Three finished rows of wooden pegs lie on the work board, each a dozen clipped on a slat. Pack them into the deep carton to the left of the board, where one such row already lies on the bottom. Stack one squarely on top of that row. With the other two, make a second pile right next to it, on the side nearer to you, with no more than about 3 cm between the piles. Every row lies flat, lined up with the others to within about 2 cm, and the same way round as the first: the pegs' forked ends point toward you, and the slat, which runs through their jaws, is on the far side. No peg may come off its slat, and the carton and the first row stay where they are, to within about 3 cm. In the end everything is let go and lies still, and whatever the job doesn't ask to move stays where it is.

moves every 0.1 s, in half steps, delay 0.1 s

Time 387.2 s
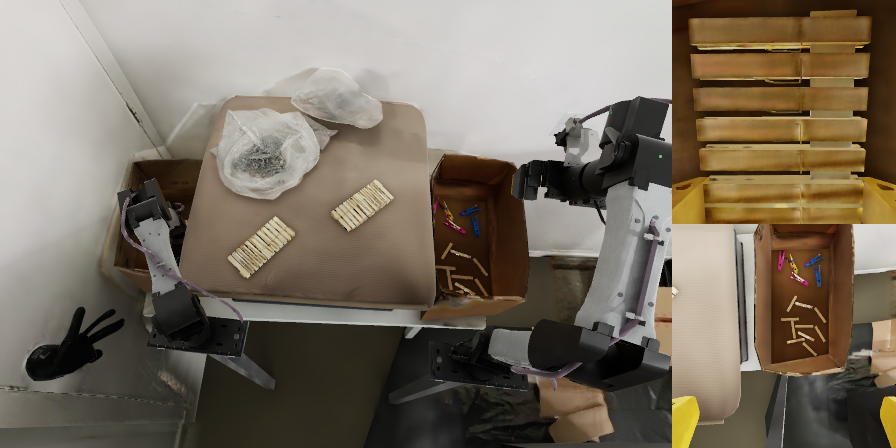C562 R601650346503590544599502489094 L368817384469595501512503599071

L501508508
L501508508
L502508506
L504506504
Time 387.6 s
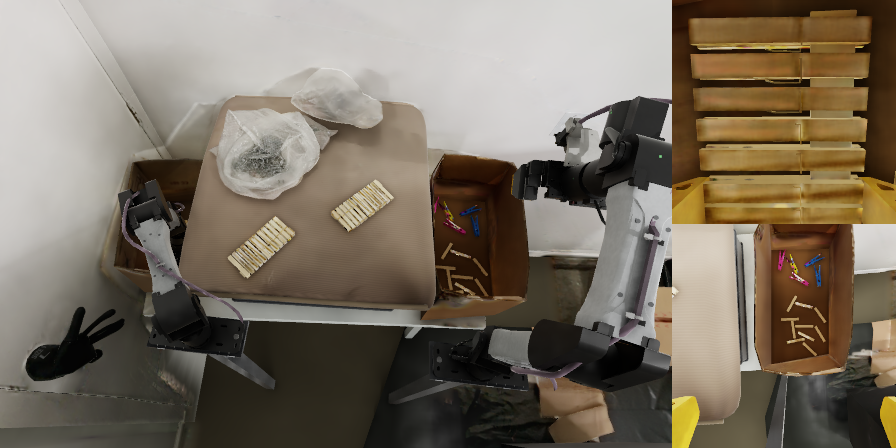C562 R601650346503590544599502489094 L368817385469595501512502599071

L504504502
hold
hold
hold
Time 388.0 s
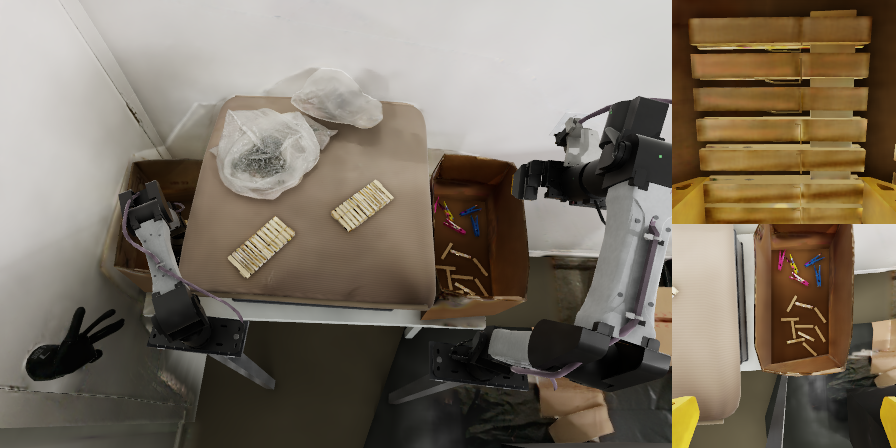C562 R601650346503590544599502489094 L368818385470595502512502599071

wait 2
R494504504500494500500 L502500498500500500515
R485510507498488500500 L500500498500500500515
R467524515496472500500 L500500498500500500509
R448538524494456502500
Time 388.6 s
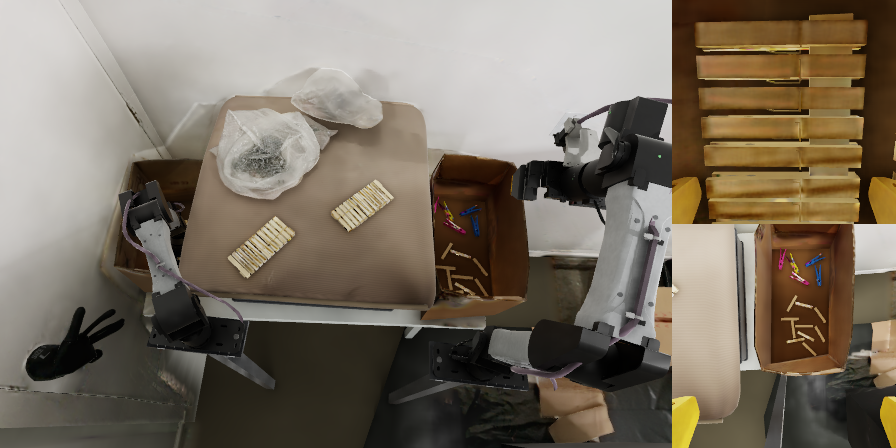C562 R600650347502590544600502492094 L368818385470595502512502599085

R421556536492434501500
R404570545490418501500
R386582549488402499500
R380586549486394497500
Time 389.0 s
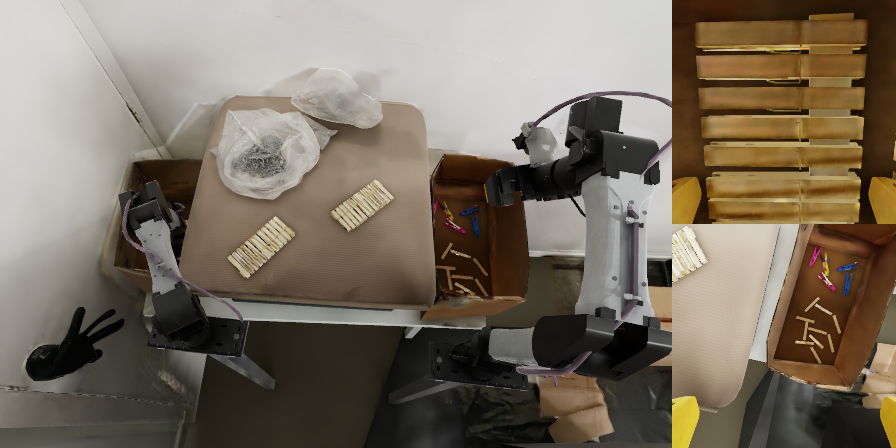C562 R588659352489592538597501524094 L368818385470595502512502599085

R376588548488390495500 L490480519
R376588548491388493500 L481460539
R376588548492386493500 L479446542
R378582551497386492500 L476436546508500505500
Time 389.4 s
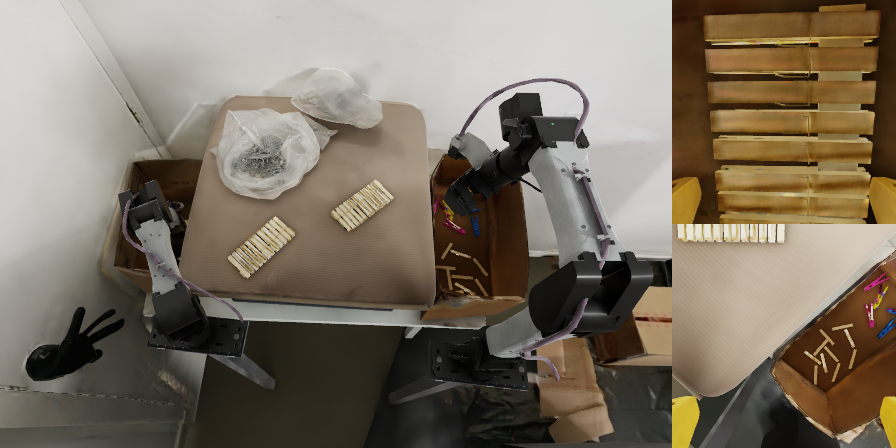C562 R569675360476595518569504572094 L369817384472596499512505599085

R377572557502386494500 L480404545508500505500
R379566559506386494500 L485376537508500505500
R379570559506386494500 L493344544508500505500
R383574555507386492500 L502326546508500505500
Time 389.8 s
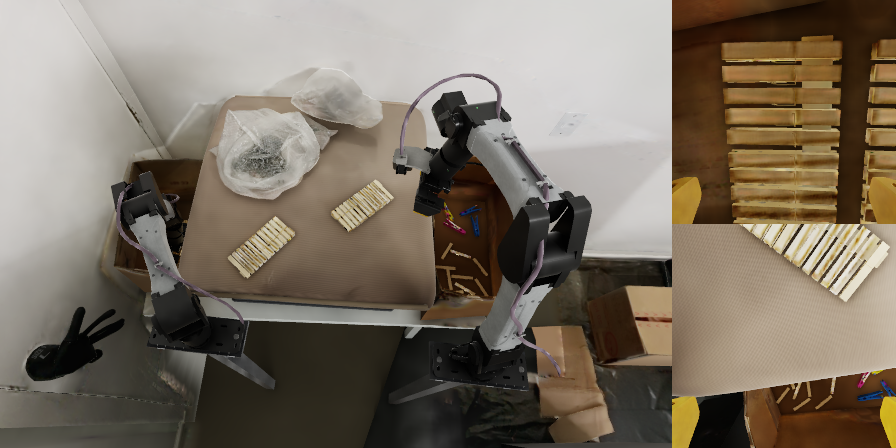C562 R549689369475597500518505598094 L368806386471596499512505599085

R394572548507392492500 L504314546508500505500
R406566545509400493500 L507312543508500505500
R425554540510416495500 L501314532508498505500
R437548535510428495500 L496316524508496505500
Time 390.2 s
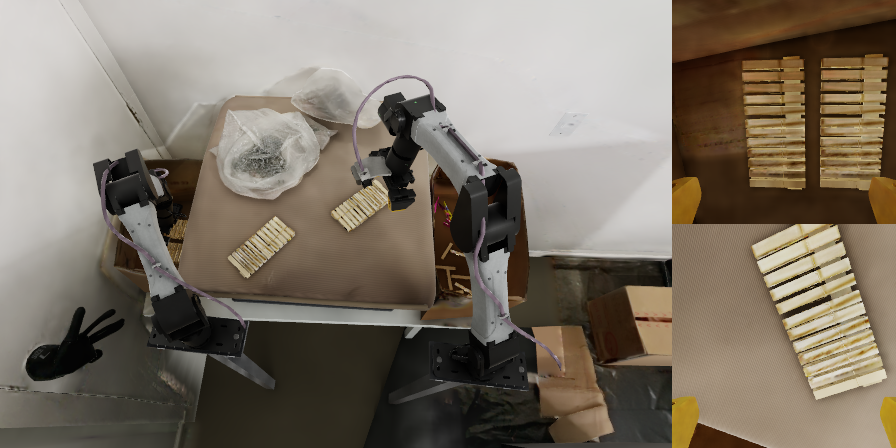C562 R531701377481598489465504594094 L369779390472596499514505599085

R456538525508446495500 L494316520508496505508
R467532517506458496500 L497316518510496505508
R483526509502474498500 L497316518510498505500
R492524505502484498500 L497316514510498505500
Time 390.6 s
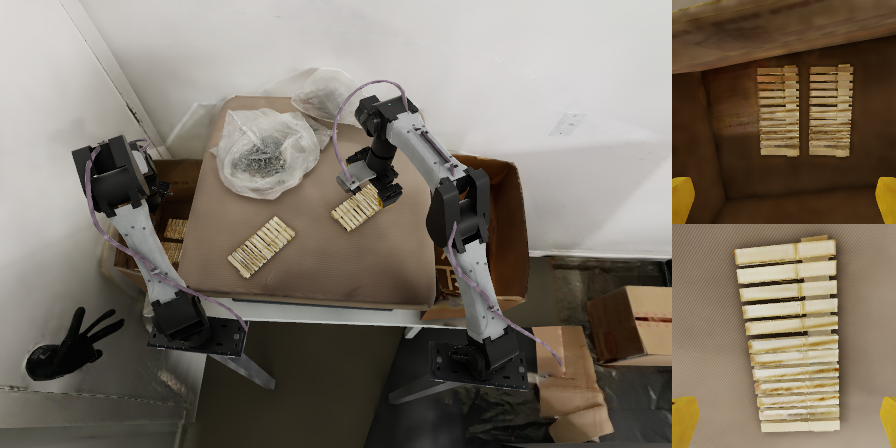C562 R524707381486598488442502581094 L369752391472596499513505599092

R494518502500492498500 L501316514510502505500
R496516500 L502310522513506507500
R494516498 L519312520515520507500
R494516500 L537318511515534507500
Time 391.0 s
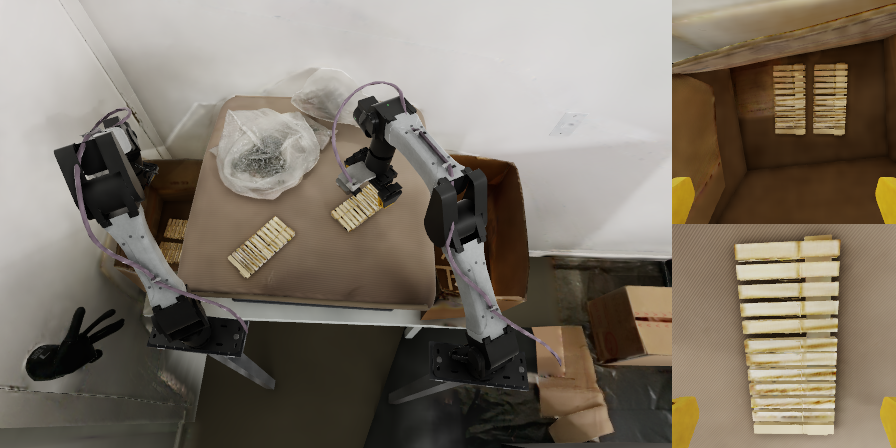C562 R524708381487598488439502579094 L370727389473596497514507599092

R494516498 L573348494514556505500
R494516498 L598378480512574503500
R494512498 L626426454504592500500
R496506500 L639458447500602500500
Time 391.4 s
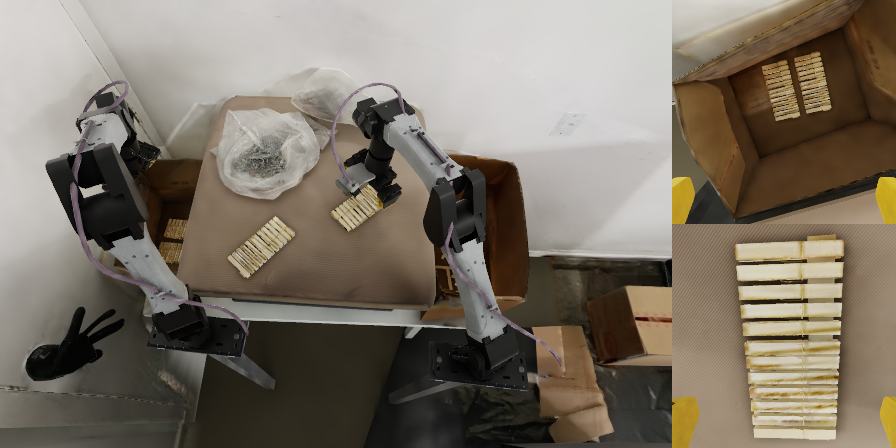C562 R524709381488598487438503578094 L381704386472595510540502592092

L645476441500610500500
L647480443502612500500
R500498504 L647478441502614498500
R500496504 L647480443504614498500
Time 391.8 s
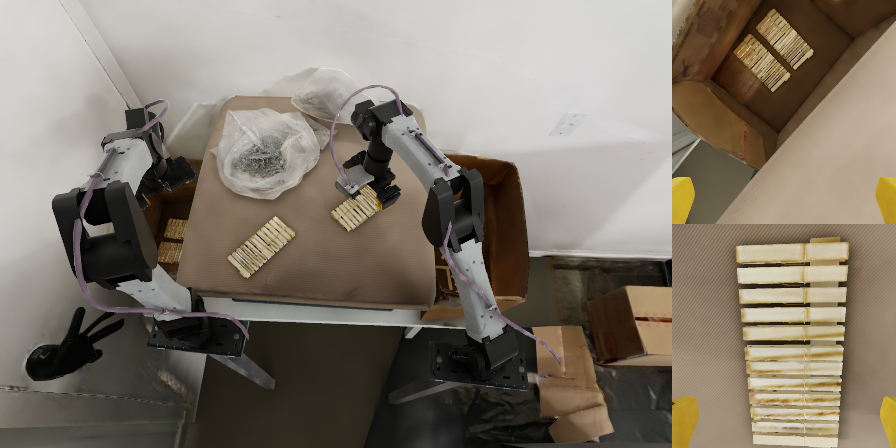C562 R523710380488598486438504578094 L405701375481596522582503557092

R500496502 L647482439504614498500
L648486435502612498500
L646486433500610498500
L644488433500608498500
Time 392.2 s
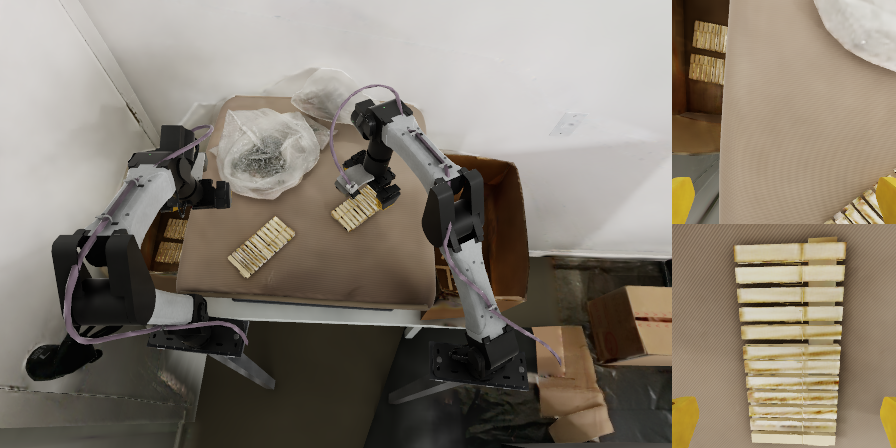C562 R523710381488598487437503578094 L429699365497596529600502501092

L631492436502600496500
L619496439502590496500
L597508445500574496500
L580518452500562496500
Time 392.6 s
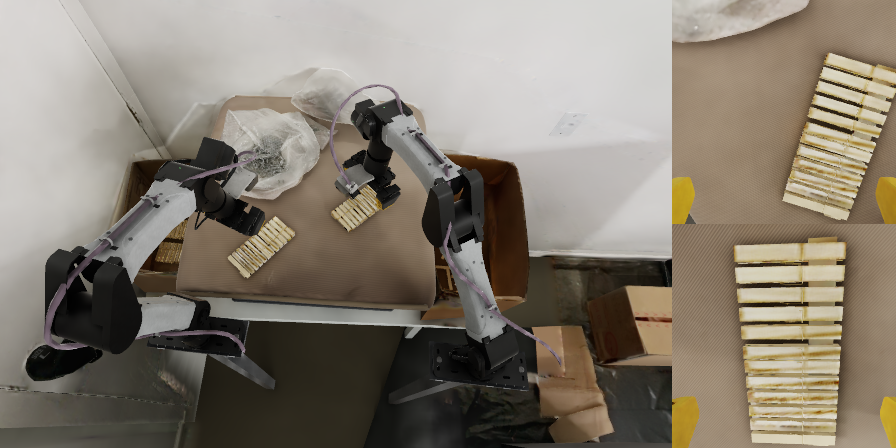C562 R523710381488598487437503578094 L450698356513596527587502451092

L553536466500542496500
L534546479500526496500
L515544485498514498500
L509540487496508498500
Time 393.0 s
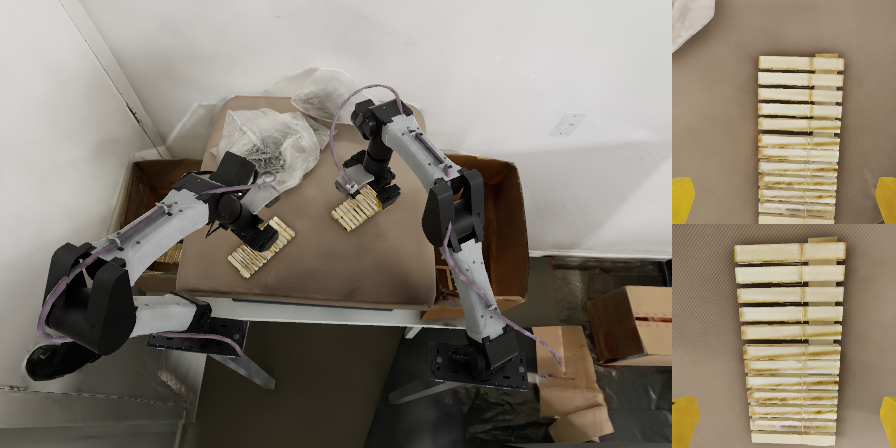C562 R523710381488598487437503578094 L457704352518595524574502433092

L509522489498506498500
L509510489
L509504491
L507502492
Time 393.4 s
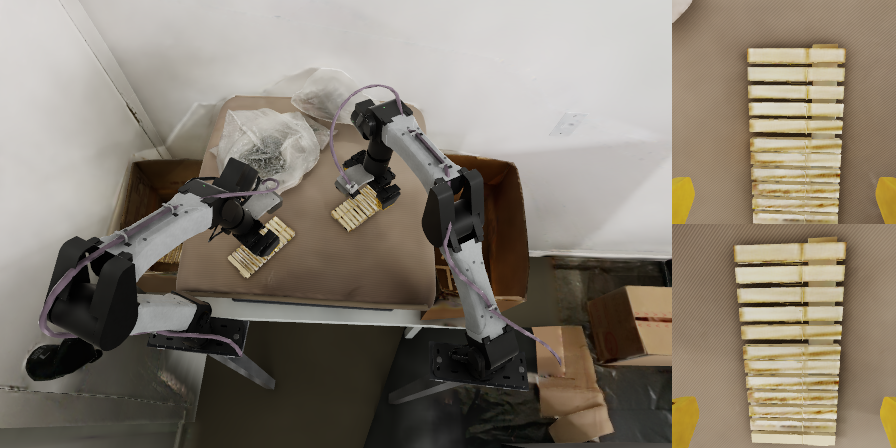C562 R523710381488598487437503578094 L458708352518596523573502432092

L507502492
L506500494
L504498496
L504498498
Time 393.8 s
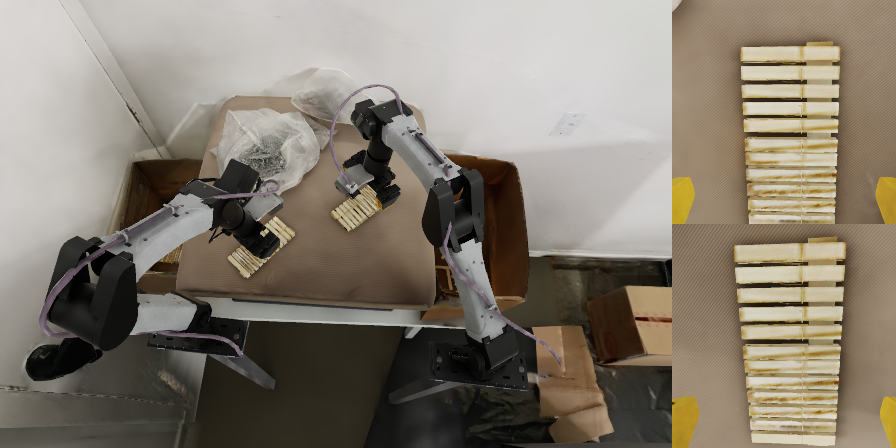C562 R523710381488598487437503578094 L458708351519596522573501431092

hold
L500496500
L500496502
hold
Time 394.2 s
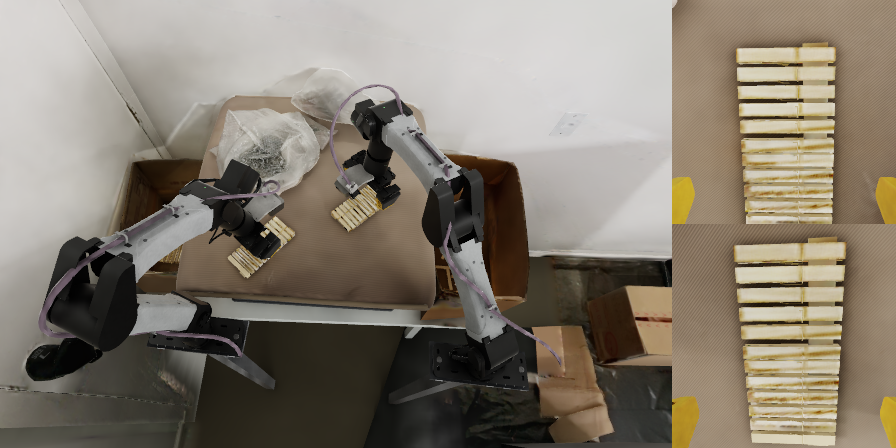C562 R523710381488598487437503578094 L459708351520595522572501431092

hold
hold
R496508498 L500508500
R494516496 L500518500
R495540490 L500544496
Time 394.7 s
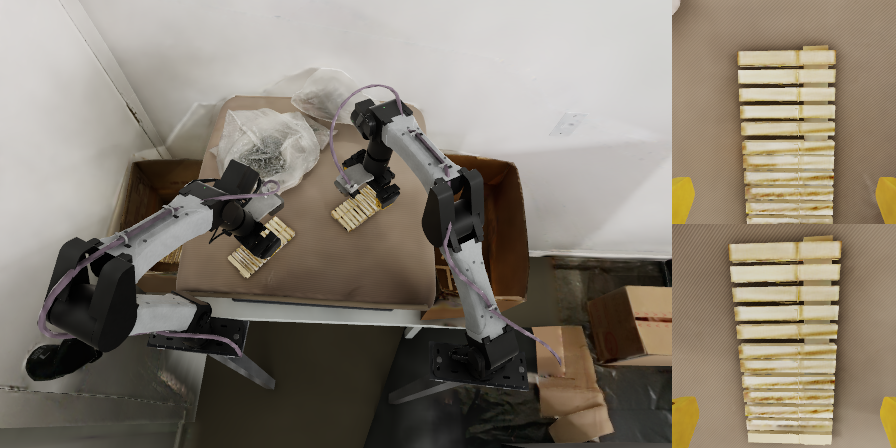C562 R523711381487598488437502578094 L459708351520595523572501431092

R493554483 L501566492
R493552483 L497576488494500504500
R493542485 L495574486492498503500
R495526490 L495556490494498504500
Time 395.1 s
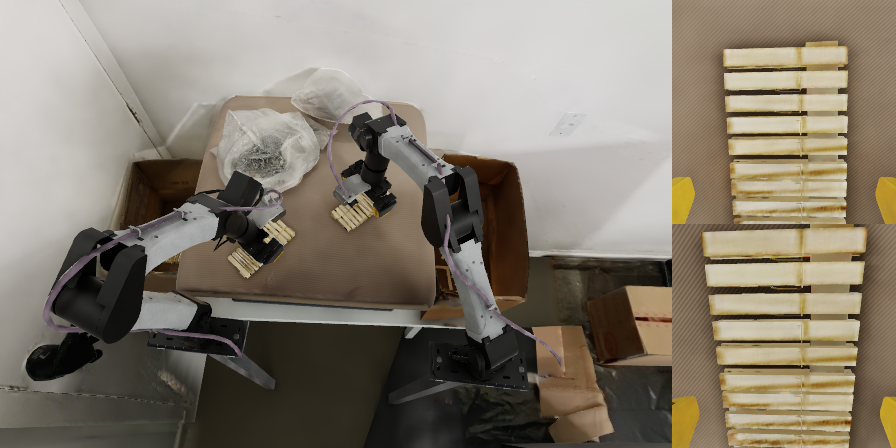C562 R522721381488598487437502578094 L459717351521594525572502430092

R497520490 L497542492494498504500
R497510492 L496524494494498502500
R497504492 L498514496
R497502492 L498510496
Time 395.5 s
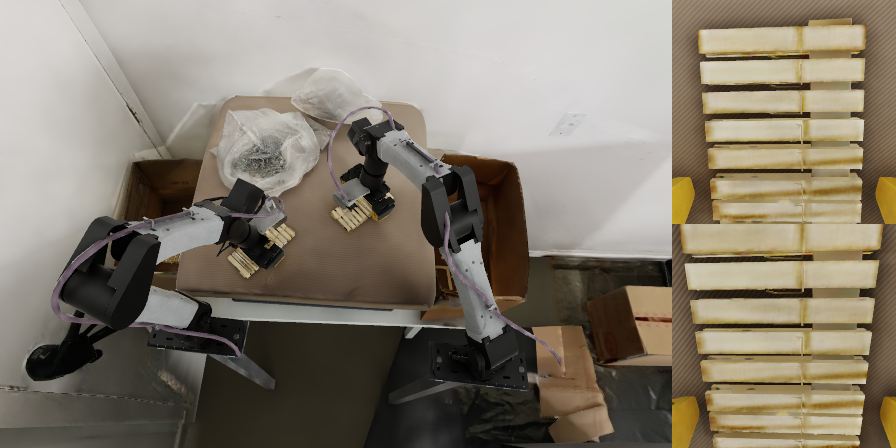C562 R522724381487598487437502578094 L459723351521595524572502430092

R497502492 L498510496
R497502492 L498510496
R499502492 L496510496
R498500494 L498506496
R500500496 L498504498
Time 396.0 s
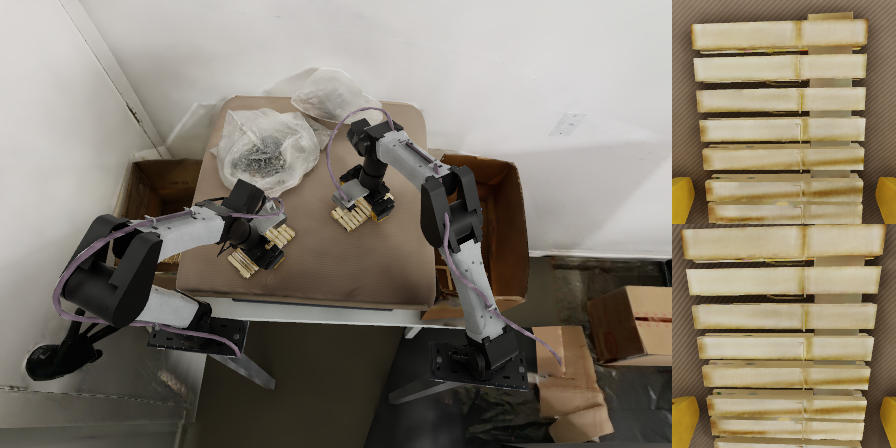C562 R522724380488598487437502578094 L459724350521595523571501430092

R500500496
R500500496
hold
hold
